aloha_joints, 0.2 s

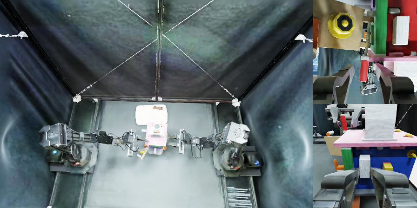R joints -24 15 62 -21 -69 5, 96 -67 105, 7 98 -17, 100 -7 0, 18. L joints 17 -3 57 28 -47 -15, 51 49 172, -6 -98 -19, 100 -6 0, 33. Camera -212 12 1254, 44 -1 -90, 2 -100 2
[0.293, -0.059, 1.000, 0.481, -0.825, -0.270, 0.51, -0.424, 0.261, 1.080, -0.370, -1.198, 0.087, 0.27]

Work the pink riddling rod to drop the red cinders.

[0.292, -0.059, 1.000, 0.480, -0.827, -0.266, 0.52, -0.424, 0.261, 1.080, -0.370, -1.198, 0.087, 0.00]
